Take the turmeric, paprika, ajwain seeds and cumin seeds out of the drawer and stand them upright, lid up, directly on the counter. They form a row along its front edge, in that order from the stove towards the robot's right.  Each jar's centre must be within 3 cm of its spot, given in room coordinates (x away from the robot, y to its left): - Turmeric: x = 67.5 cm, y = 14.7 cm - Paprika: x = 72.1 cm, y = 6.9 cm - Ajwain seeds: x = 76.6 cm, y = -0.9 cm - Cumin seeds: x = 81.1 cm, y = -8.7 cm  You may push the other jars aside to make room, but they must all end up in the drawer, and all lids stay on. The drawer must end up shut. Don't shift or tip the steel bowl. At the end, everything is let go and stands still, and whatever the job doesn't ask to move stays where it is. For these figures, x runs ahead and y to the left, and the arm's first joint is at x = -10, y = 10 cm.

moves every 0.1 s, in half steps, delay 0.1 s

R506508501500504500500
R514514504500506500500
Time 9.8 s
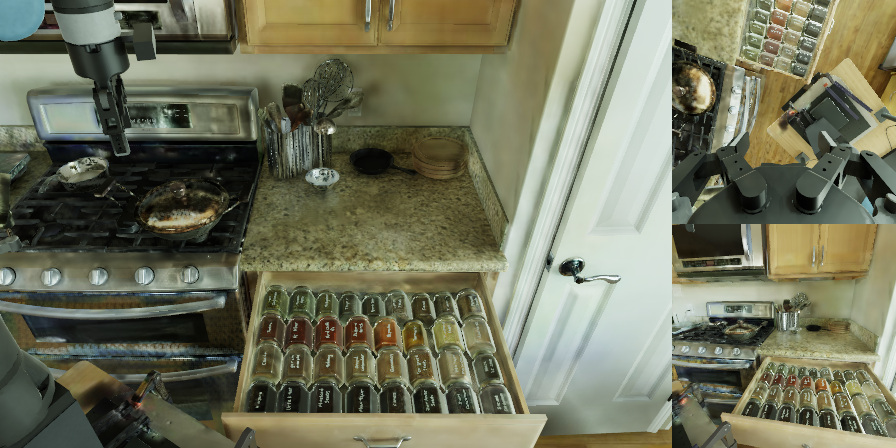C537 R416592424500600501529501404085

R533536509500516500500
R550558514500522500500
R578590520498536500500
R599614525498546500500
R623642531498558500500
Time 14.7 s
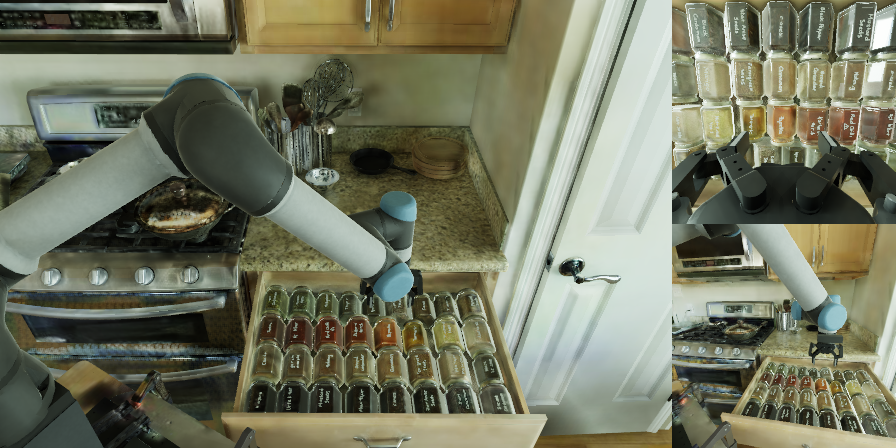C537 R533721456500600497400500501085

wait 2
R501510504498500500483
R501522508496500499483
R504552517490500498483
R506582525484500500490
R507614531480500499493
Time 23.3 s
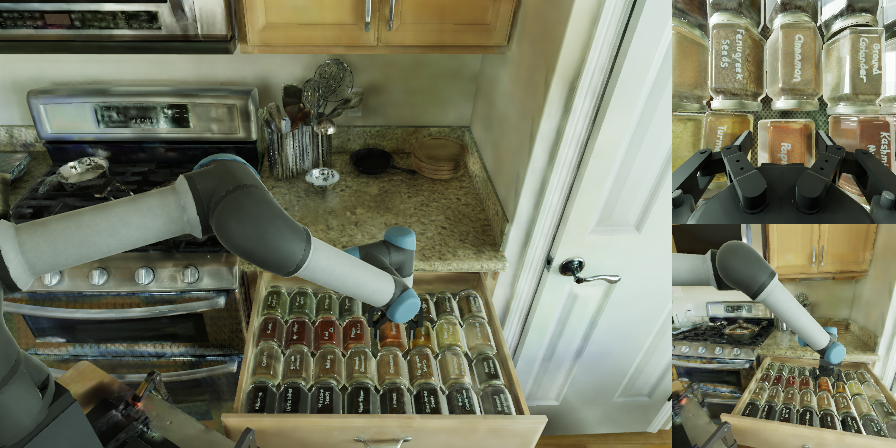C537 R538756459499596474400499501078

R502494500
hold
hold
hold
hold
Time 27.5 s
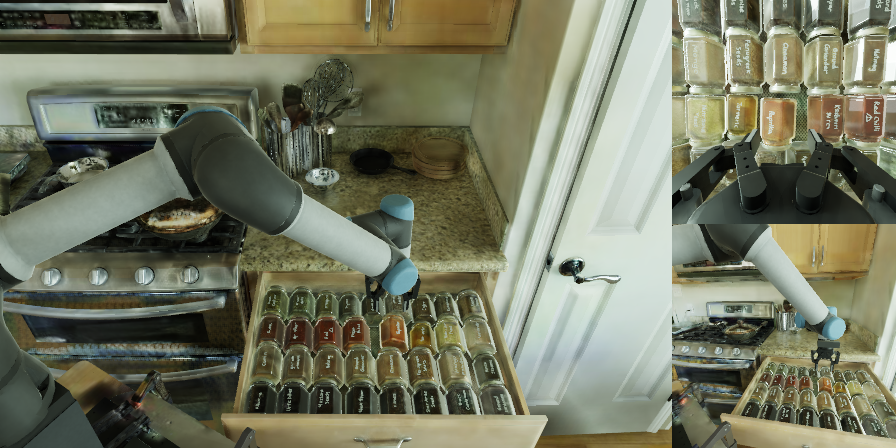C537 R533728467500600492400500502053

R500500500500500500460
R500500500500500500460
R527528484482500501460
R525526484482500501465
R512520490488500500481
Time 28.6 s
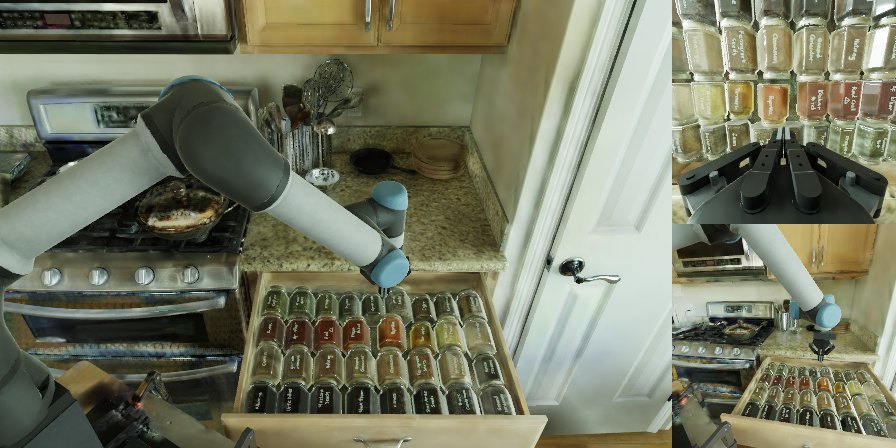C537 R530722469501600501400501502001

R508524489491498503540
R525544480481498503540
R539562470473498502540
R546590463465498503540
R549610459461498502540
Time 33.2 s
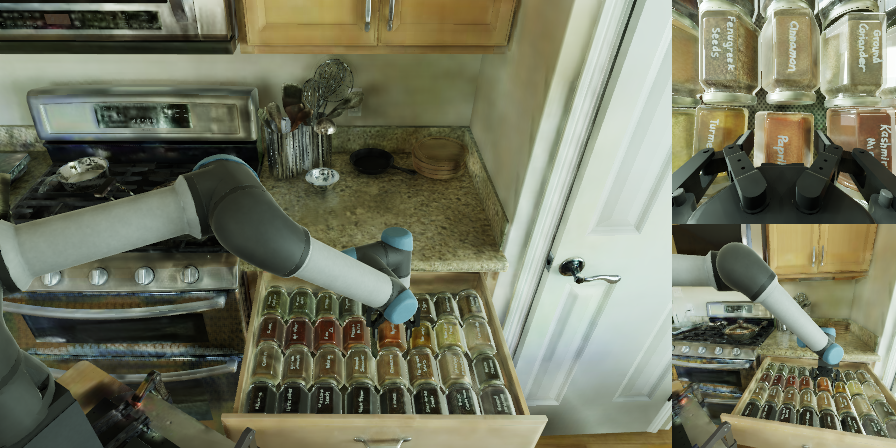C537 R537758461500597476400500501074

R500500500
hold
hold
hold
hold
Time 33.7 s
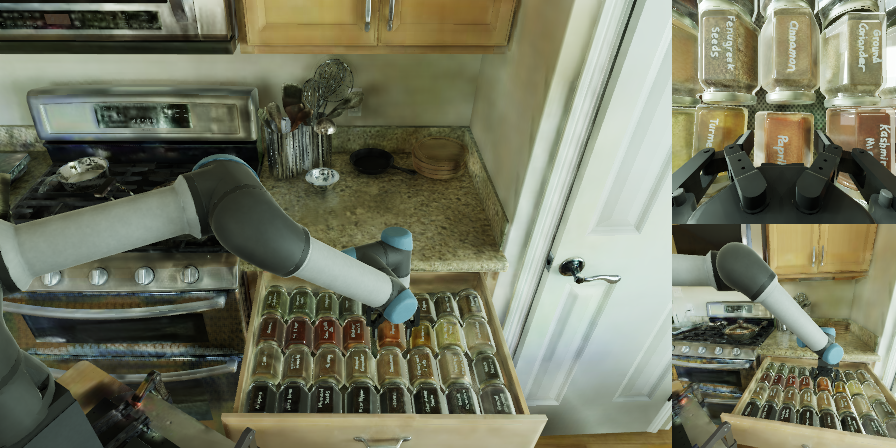C537 R537758461500597476400500501074

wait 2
R500500500
hold
R500500502502502500500
R499504506
R498508510502504500500
R499514508
R497518508
R500500500500500500500
R500500500
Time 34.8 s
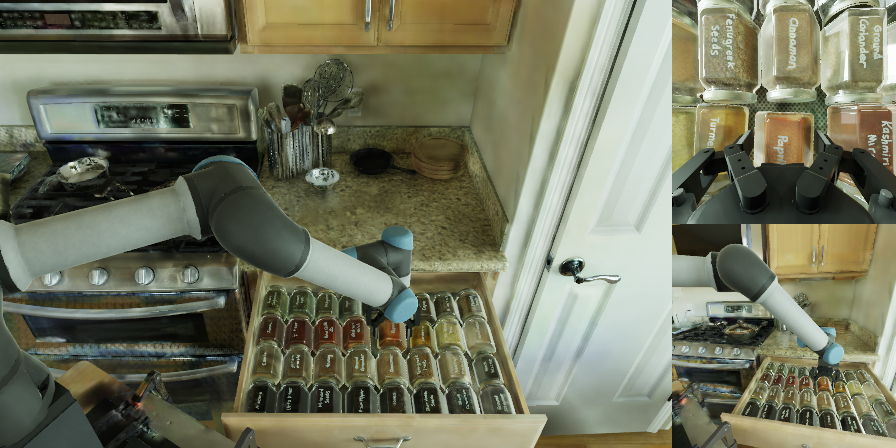C537 R538758462500597476400500502074

R496490497
R496488497
R496486497
R500486500
R502486500
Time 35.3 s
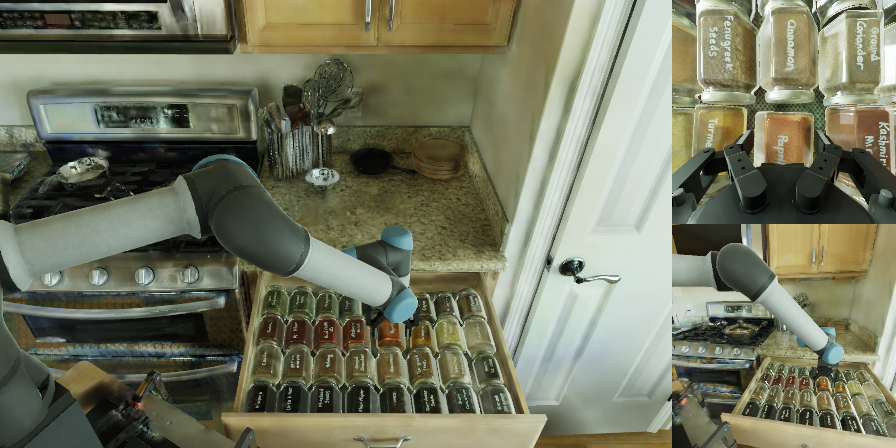C537 R537758462499597476400500502074

R506486503
R506486503
R508486503
R508486503
R508486503500500498508
R508484503500500498508
R507484505500500498508
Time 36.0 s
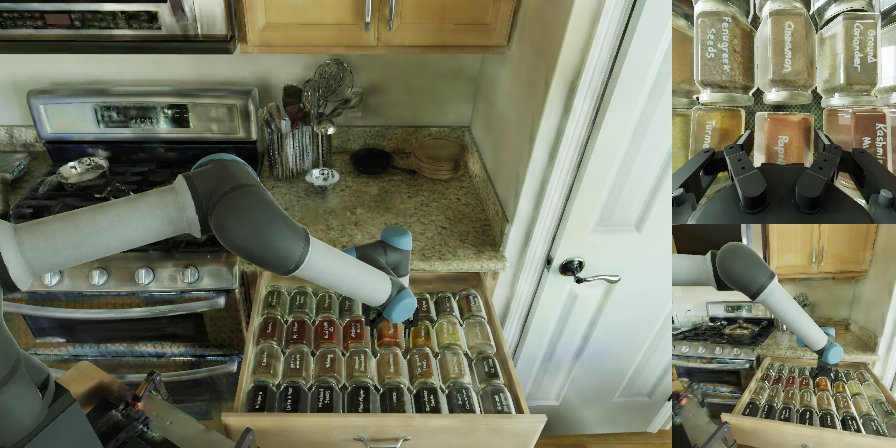C537 R536758461499597476400499502074

R505482505502500498508
R507482505
R507482505
R509484505
R509484505
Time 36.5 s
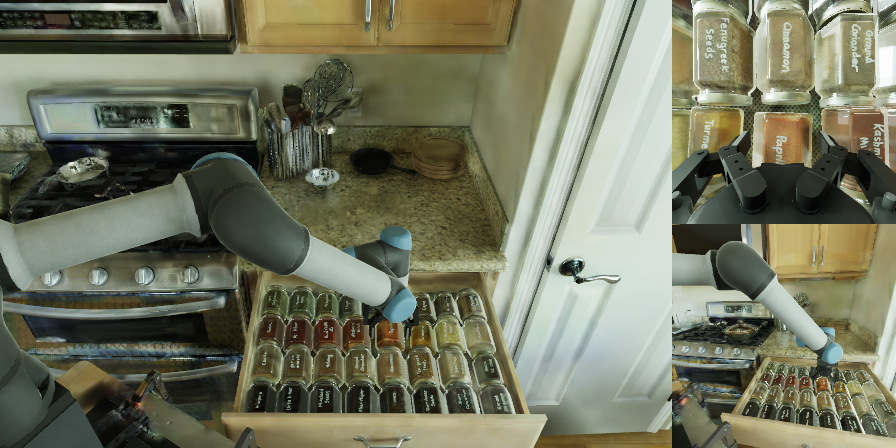C537 R536758461499597476400499502082

R511484506
R512484504
R512484504
R512484504
R512484504
R512484504
R510484503
R508488503
R506492501
R504496501
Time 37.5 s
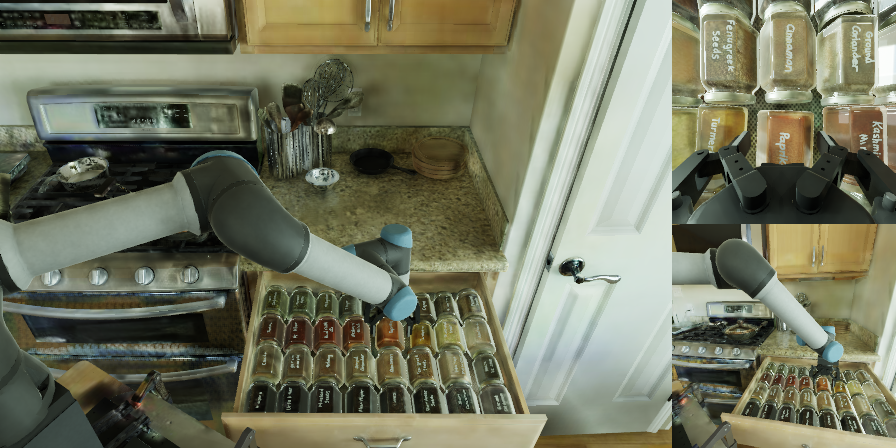C537 R537756462500597477400500502082

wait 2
R500502502
R499504504
R497512506502502500500
R495518505
R493528505
R493534503
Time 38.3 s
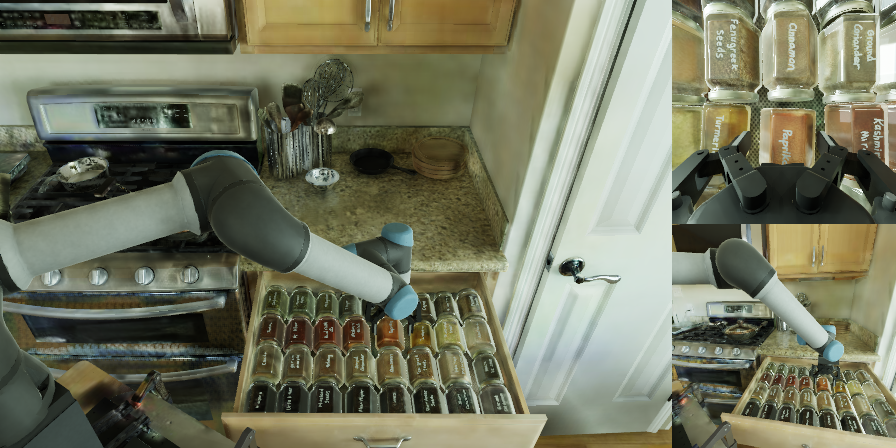C537 R537756463500597477400501503082

R492538501
R492540501
R492536499
R492532499
R492526499
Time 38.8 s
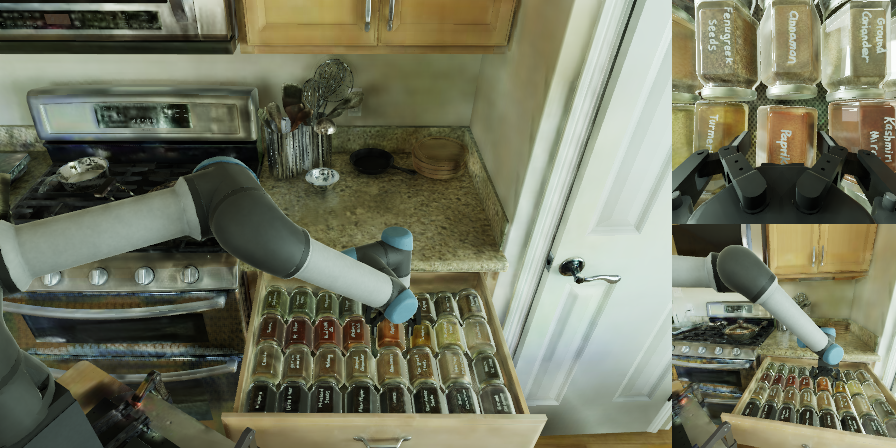C537 R538759463500598478400501503082

R490522498
R490518498
R490516498
R490516498
R490516498
R490514498
R490514498
R490512498
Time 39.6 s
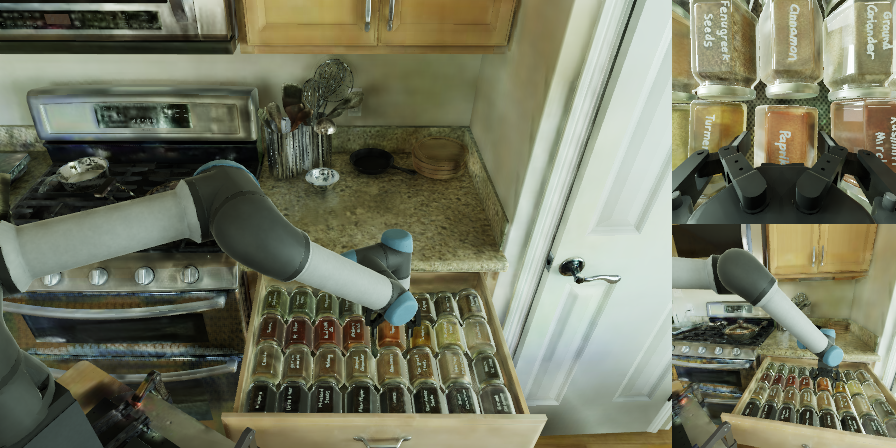C537 R538761463500598478400501503082

R492512499
R492510499
R492510499
R492508499
R494508499
R494508499
R494508499
R494508499
R492508499
R494508499
R494506499
R496506499
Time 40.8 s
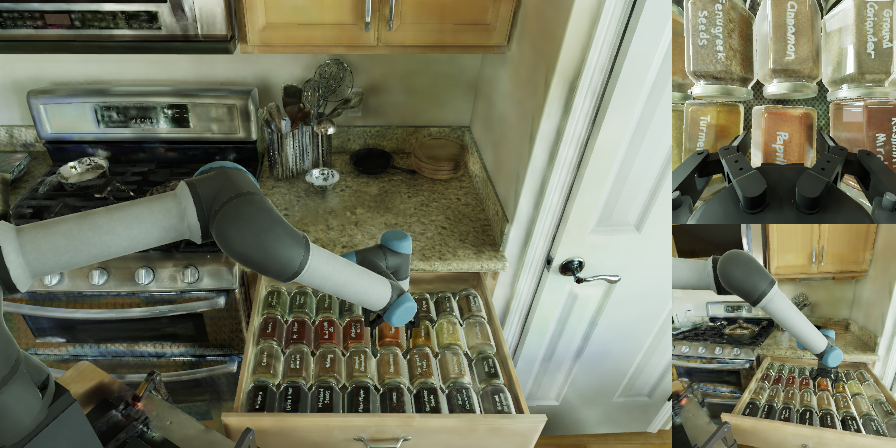C537 R537761463500597478400500503082

R496504499
R498504500
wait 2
R498500500500500500460
R498500500500500500460
R498500500500500500460
hold
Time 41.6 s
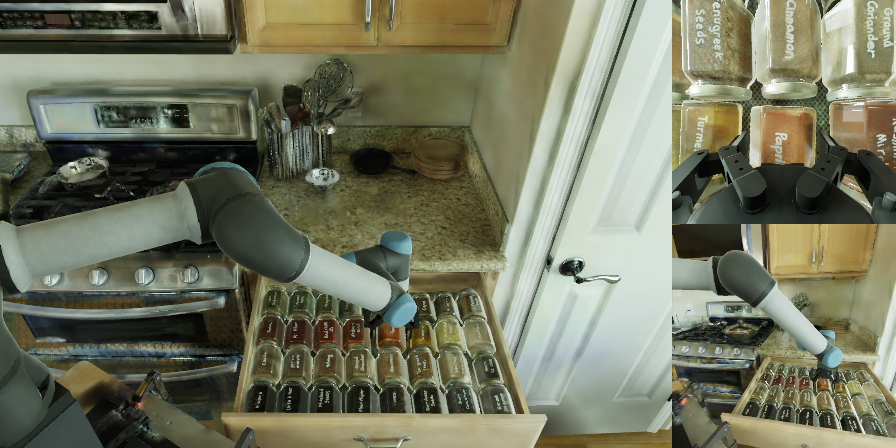C537 R537762463499597478400500503074

R498500500500500500460
R498498500500500500460
R498498500500500500460
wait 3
R498488500
R498478500
R498448500
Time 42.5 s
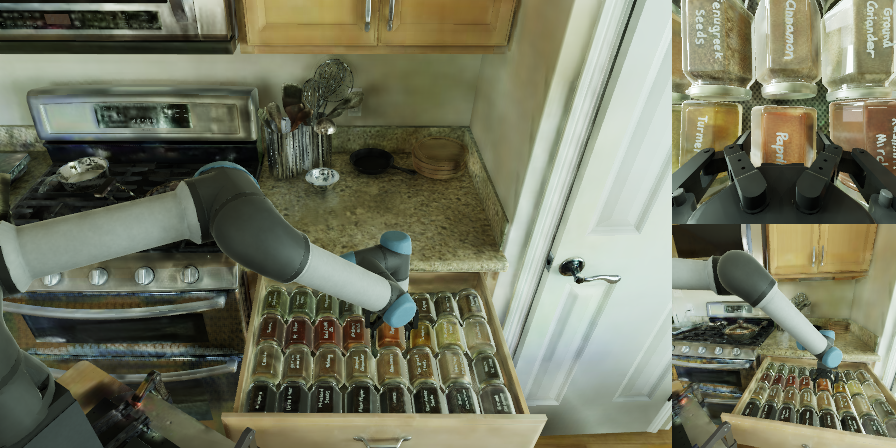C537 R536762463499597477400500503074

R500418500
R504376503
R506342503
R494314511510500498490
R483296518521500497490
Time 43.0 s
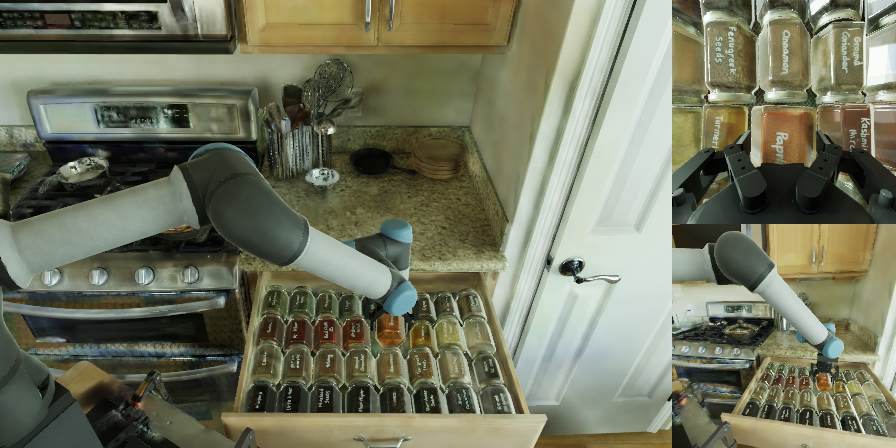C537 R536748463499597477400499503074

R450294537543500496490
R423294555561500497490
R383318579583500497490
R353342599602500495490
R329380613614500495490
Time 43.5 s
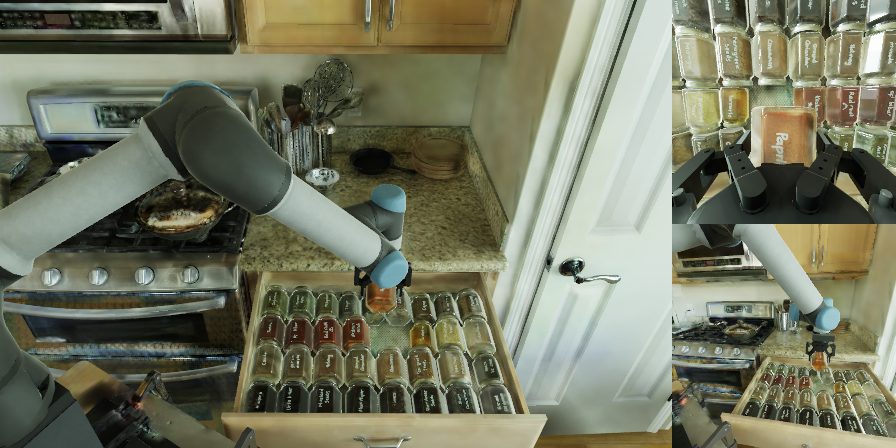C537 R524720471499600506400499503074

R316412622622498494490
R312436631626498495490
R315450638628498493490
R338460647628498495490
R359468654624498495490
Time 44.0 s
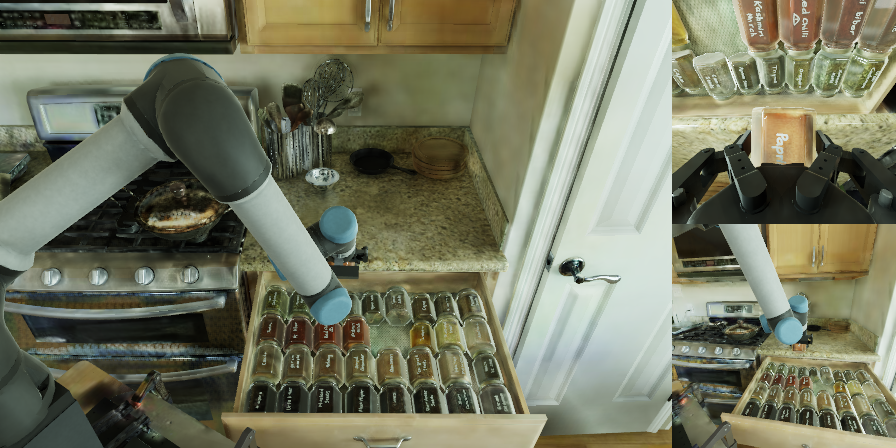C537 R498711491502576565400500504074

R395480660612496497490
R424490664600494497490
R450510652577494498490
R466528641561494499490
R479542614541496498490
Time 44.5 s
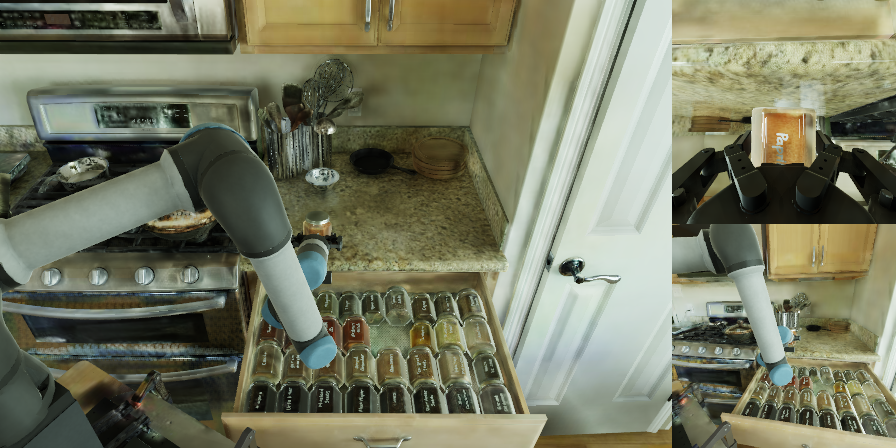C537 R487710516503533594400500503074

R486548593524498500490
R492546566514498500490
R495540544506500499490
R498530526
R498524514
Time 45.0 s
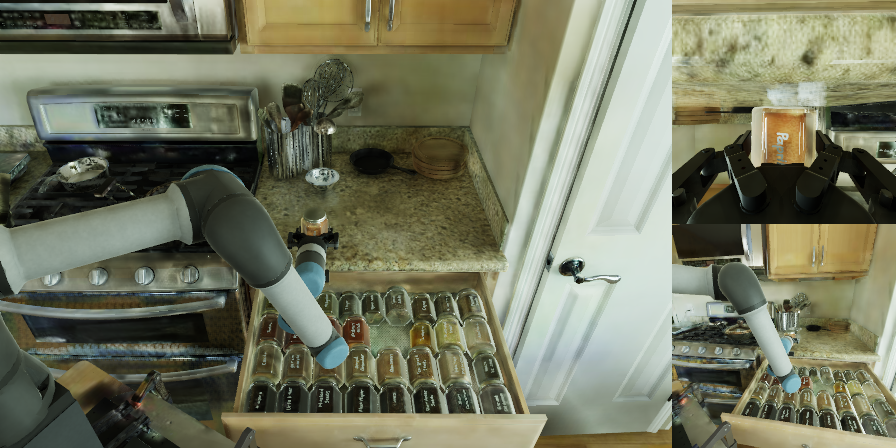C537 R485717527502523597400500502074

R499516506
R500512502
R500506500
hold
hold
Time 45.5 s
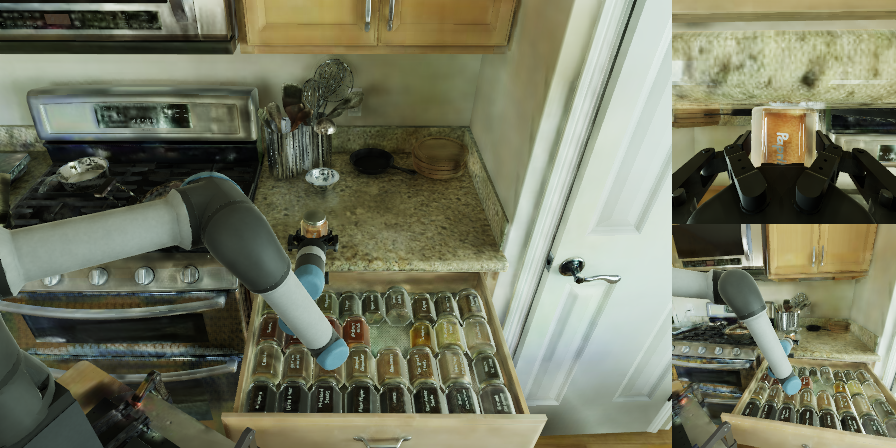C537 R485719528502523597400500502074

hold
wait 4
R500500500500500500514
R500502500500500500511
R499500494500500500511
R500498488500500500511
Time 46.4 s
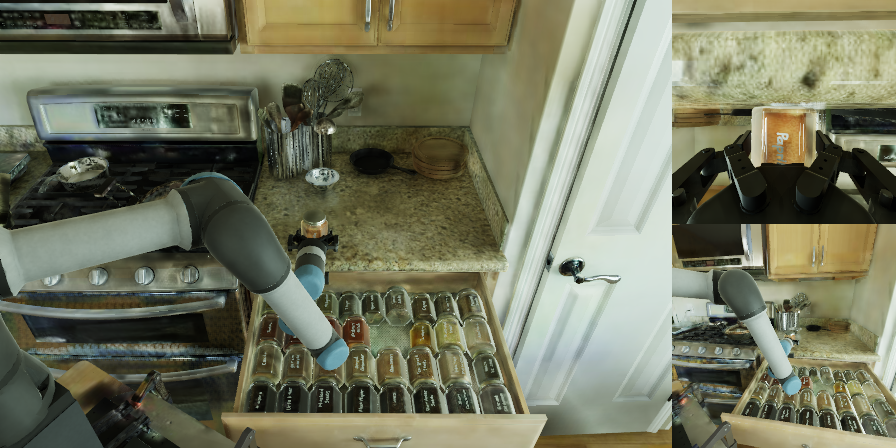C537 R485719528502522597400500502074

R500486462500500500511
R499474437
R501448401
R501426373498500500500
R518414353486500500500
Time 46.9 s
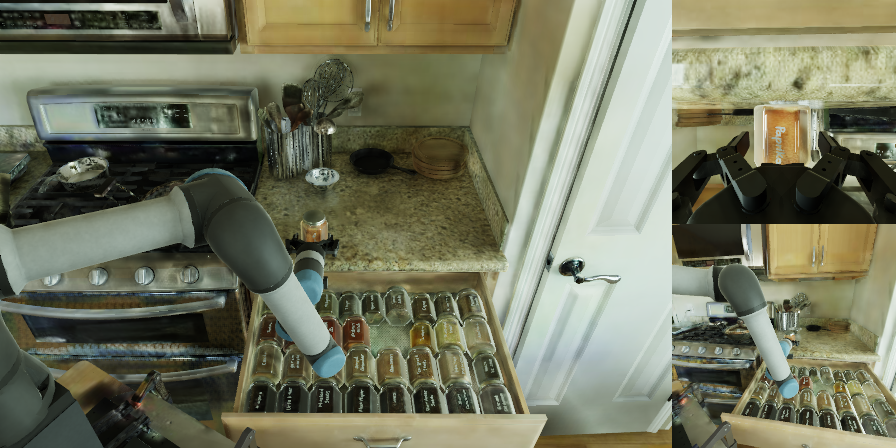C537 R484717519502523597400500502085

R534410343474500498500
R580424346450502498500
R622442351432502498500
R663464357409502498490
R689480359393502498490
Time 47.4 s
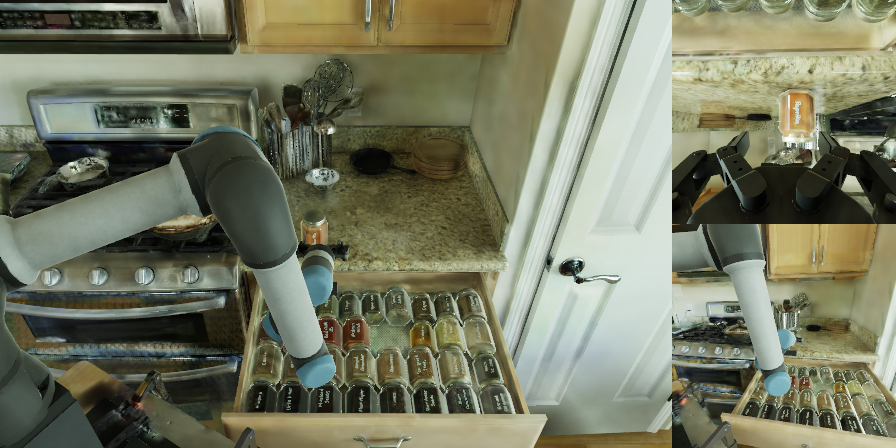C537 R496707498504544590400501504085

R708490360381502498490
R716492357375500499490
R720494358371500498500
R722494360371500498500
R702516373375502497500
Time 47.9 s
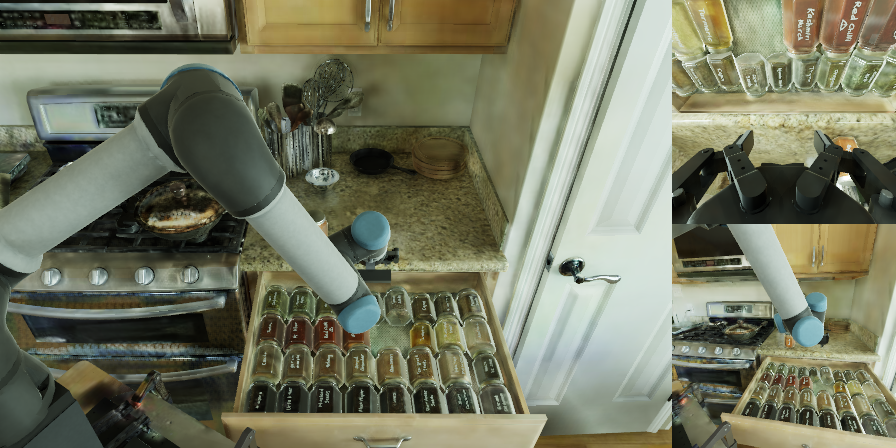C537 R528709477505589546400504504075

R681538388381502498500
R641584412397502498500
R608624431413502499500
R567652456438500499500
R538672474456500499500
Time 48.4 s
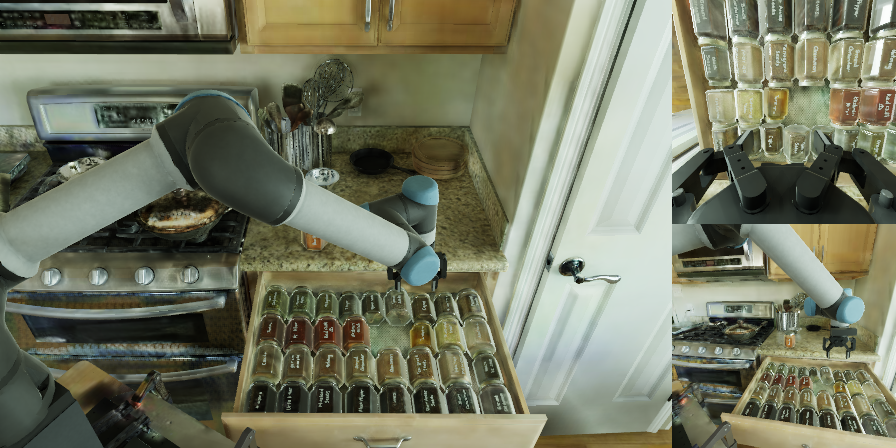C537 R552720463506600492400507503075

R519666485474500500500
R507654493484500500500
R501624496492500501500
R498596498
R498564500
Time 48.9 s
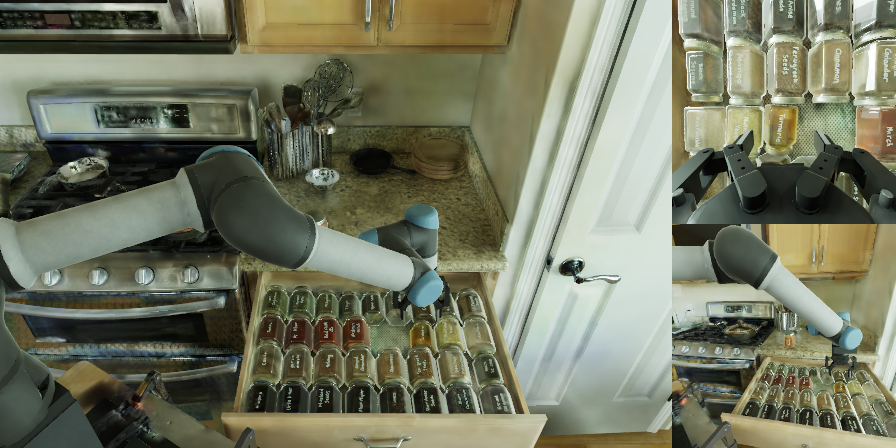C537 R555743461507598481400507502075

R498540500
R498522500
R498510500
R498506500
hold
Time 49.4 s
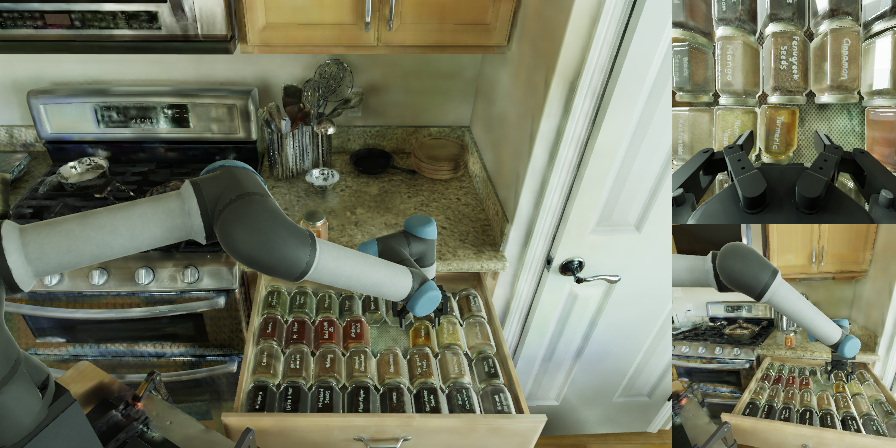C537 R555747461507598481400507502075

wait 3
R498506500
R498512500500502500500
R498526500
R500538500500504500500
R500548500
R500554500
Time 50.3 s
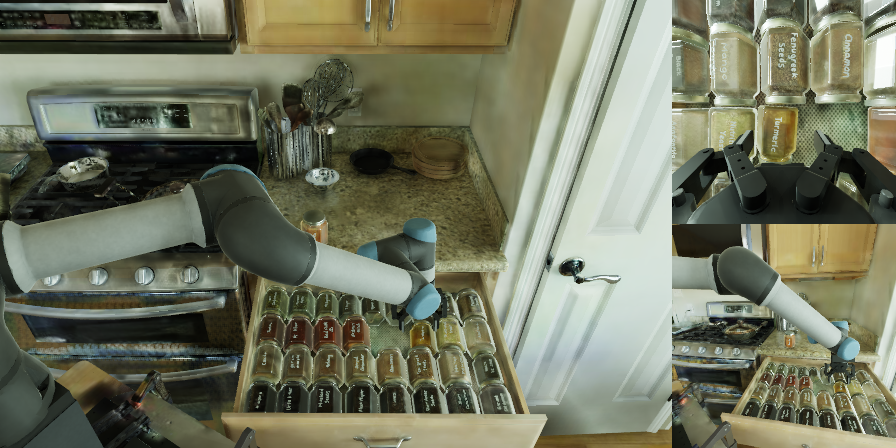C537 R554751461506598481400507503075

R494554499
R490552500
R486546500
R484542502
R484536502
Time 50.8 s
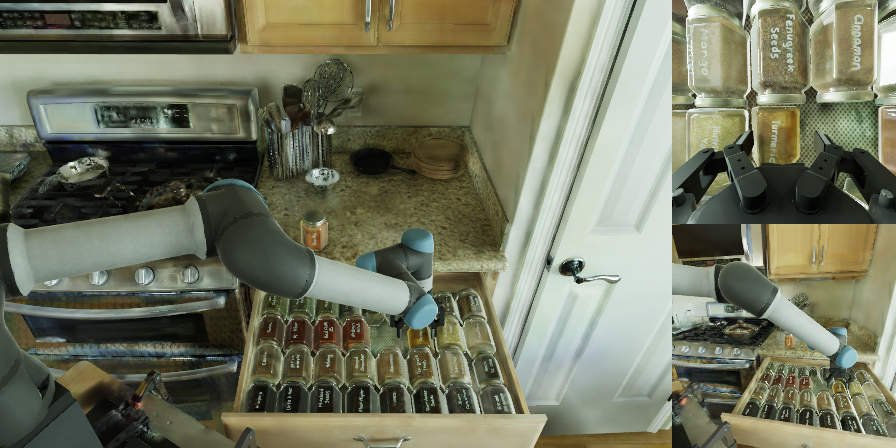C537 R553759461506598481400507503075

R486532502
R490524500
R492520501
R496514501
R498508502
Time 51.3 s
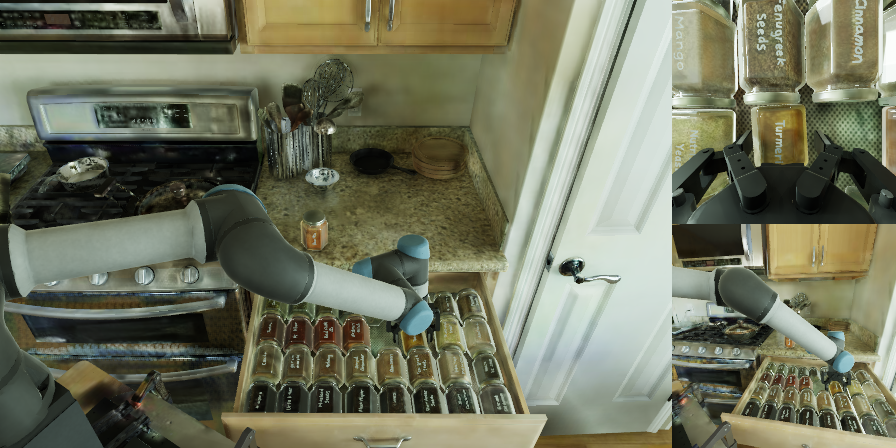C537 R551763461506598480400507503075

R500504502
hold
R500500500500500500460
R500500500500500500460
R500500500500500500460
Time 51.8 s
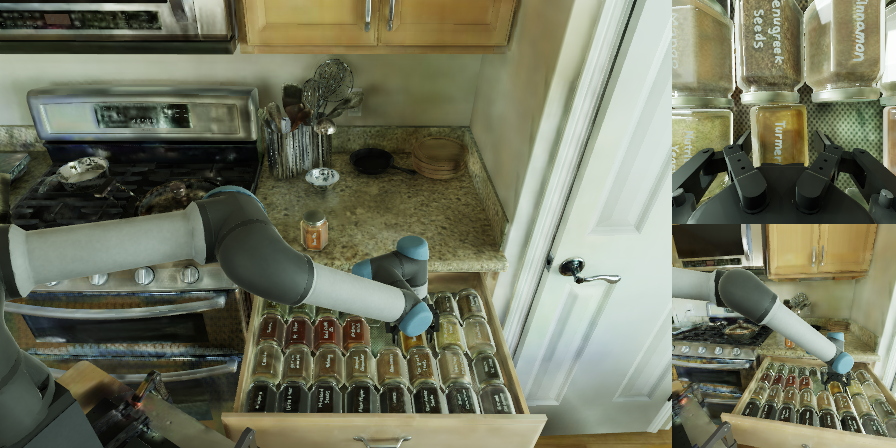C537 R551763461506598480400507503075

hold
R500500500500500500460
R500500500500500500460
R500500500500500500460
R500488500500500500460
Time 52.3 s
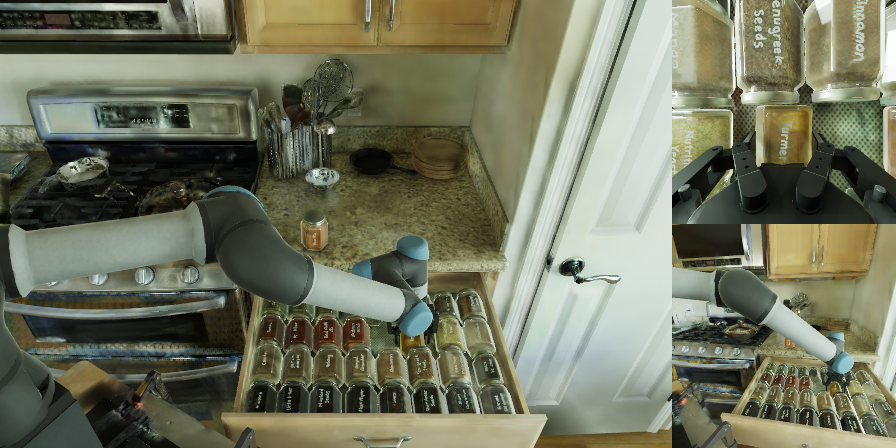C537 R551763461506598480400507503062

R500478500
R500448500
R502416502
R506370503
R506334503
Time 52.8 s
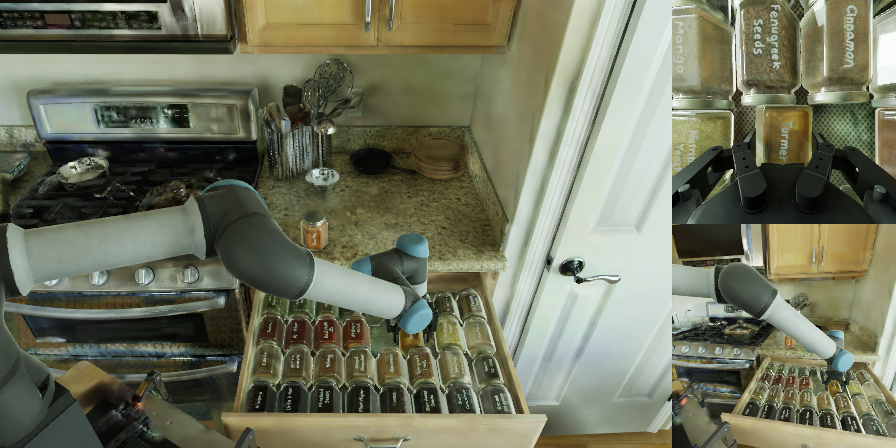C537 R550758461505598480400506503062

R495306509510500498490
R479288515518500499490
R441284529535498499490
R405284542551498500490
R355310561569496500490
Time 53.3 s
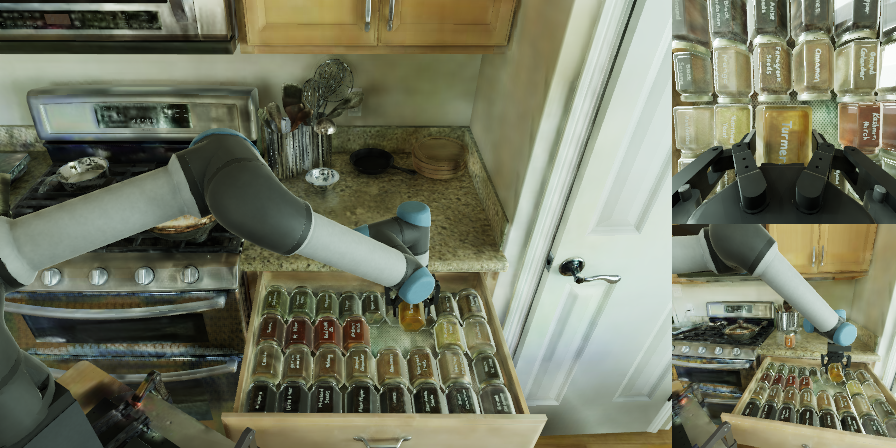C537 R546731463505599489400505504062

R317334575585494501490
R289376585595494500490
R269410592601492499490
R261436595605492500490
R257452596607492500490
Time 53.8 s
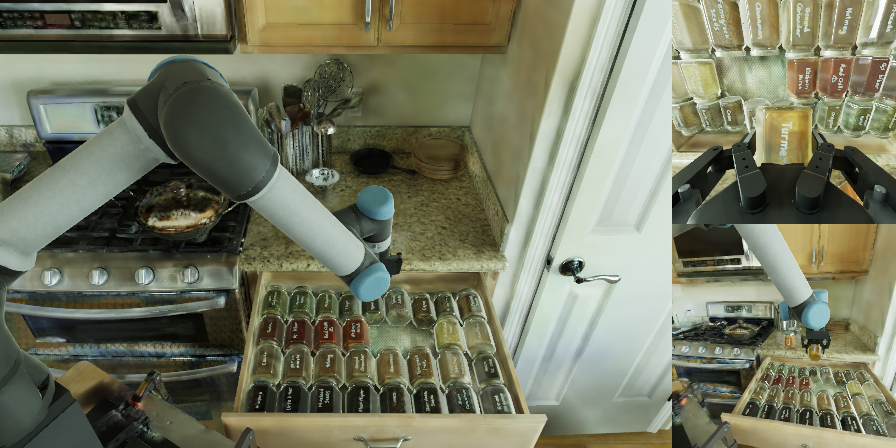C537 R516713476503594534400502503062

R255462596607492502490
R253466596607492502490
R262472601605492502490
R271476609605492502490
R305480626597492503490
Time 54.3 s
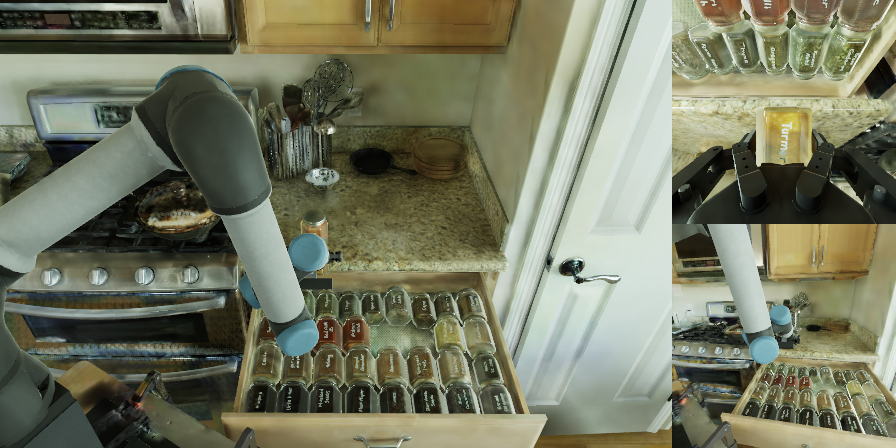C537 R481709492501561579400501501062

R333484638589490503490
R378494647572490503490
R416506653558492503490
R446524643540494502490
R468536633526496500490
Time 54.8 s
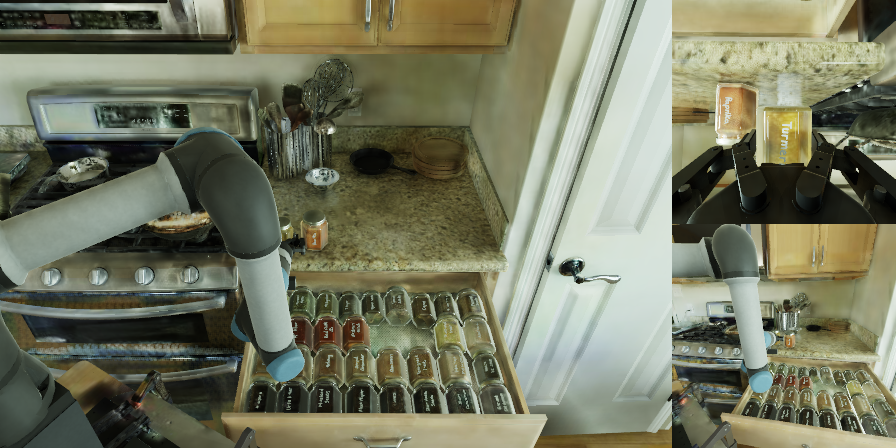C537 R462709514498526597400500498062

R482544606516498500490
R489548585508498499490
R493542558
R497536536
R497526520
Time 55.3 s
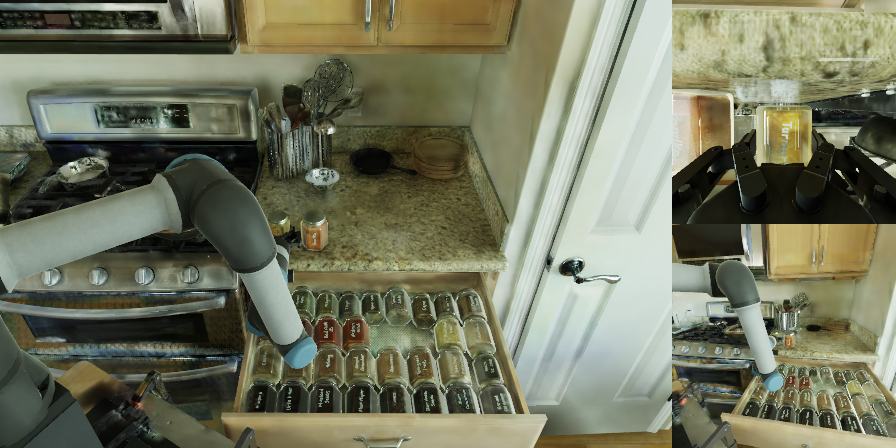C537 R459716527497520598400500497062

R498520510
R499512504
R500508502
R502504500
hold
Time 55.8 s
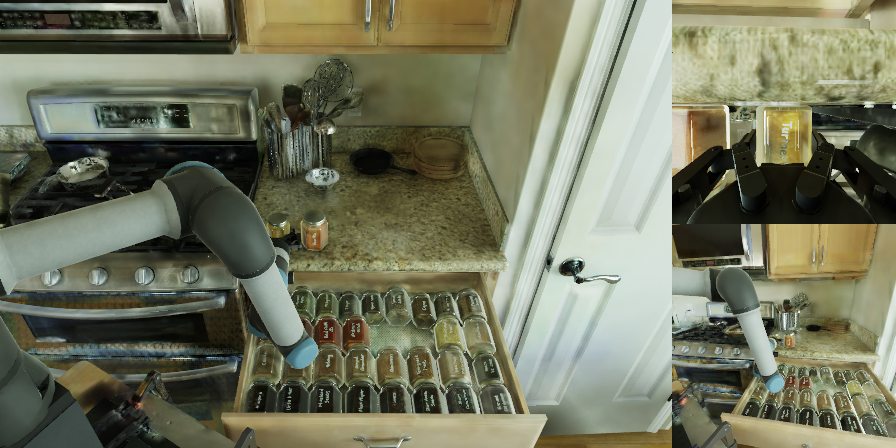C537 R459718528496520598400500496062

hold
hold
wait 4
R500500500500500500514
R500500500500500500513
R501498494500500500513
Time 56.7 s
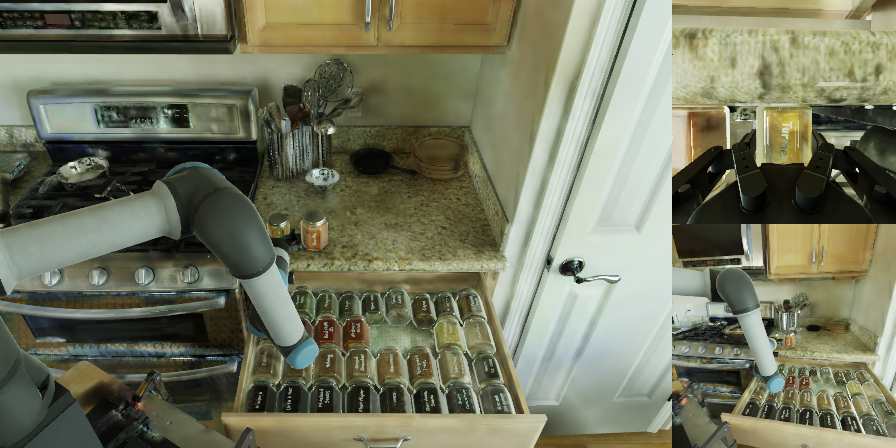C537 R459718528496519598400500496062

R500496488500500500513
R502486462500500500513
R503476438
R505452402
R507430372498500498500
